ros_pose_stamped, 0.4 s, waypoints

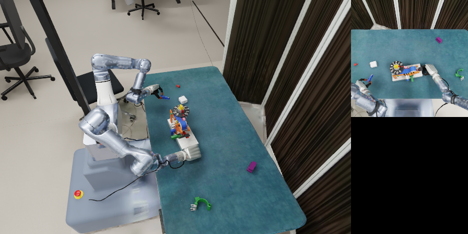R 433 -126 18, -15 83 -54, 98 17 0, 0, tips -15 102 93, -38 109 128, -34 77 77, -48 82 64, -65 80 58. L 337 309 83, 60 -23 -77, 36 93 0, 17, tips -6 102 111, 12 114 144, 13 82 71, 32 78 72, 49 80 66. Camera 225 -829 1142, 12 65 -75, 98 -19 -1
right_pose: {position: {x: 0.4325, y: -0.1256, z: 0.0182}, orientation: {x: -0.563, y: -0.672, z: -0.308, w: 0.369}}
right_gripper: {position: 0.0000}
right_thumb: {thumb_x: -0.0155, thumb_y: 0.1022, thumb_z: 0.0932}
right_index: {index_x: -0.0376, index_y: 0.1095, index_z: 0.1279}
right_middle: {middle_x: -0.0343, middle_y: 0.0775, middle_z: 0.0772}
right_ring: {ring_x: -0.0475, ring_y: 0.0817, ring_z: 0.0644}
right_little: {little_x: -0.0653, little_y: 0.0803, little_z: 0.0582}
left_pose: {position: {x: 0.3372, y: 0.3089, z: 0.0835}, orientation: {x: 0.172, y: 0.924, z: -0.063, w: 0.336}}
left_gripper: {position: 0.0166}
left_thumb: {thumb_x: -0.0057, thumb_y: 0.1016, thumb_z: 0.1107}
left_index: {index_x: 0.0121, index_y: 0.1140, index_z: 0.1444}
left_middle: {middle_x: 0.0131, middle_y: 0.0816, middle_z: 0.0715}
left_ring: {ring_x: 0.0324, ring_y: 0.0784, ring_z: 0.0722}
left_little: {little_x: 0.0493, little_y: 0.0803, little_z: 0.0656}

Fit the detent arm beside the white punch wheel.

right_pose: {position: {x: 0.4289, y: -0.1178, z: 0.0190}, orientation: {x: -0.559, y: -0.673, z: -0.308, w: 0.374}}
right_thumb: {thumb_x: -0.0155, thumb_y: 0.1022, thumb_z: 0.0933}
right_index: {index_x: -0.0376, index_y: 0.1093, index_z: 0.1278}
right_middle: {middle_x: -0.0342, middle_y: 0.0775, middle_z: 0.0770}
left_pose: {position: {x: 0.3587, y: 0.2814, z: 0.1005}, orientation: {x: 0.314, y: 0.886, z: -0.114, w: 0.320}}
left_gripper: {position: 0.0000}
left_thumb: {thumb_x: -0.0057, thumb_y: 0.1015, thumb_z: 0.1109}
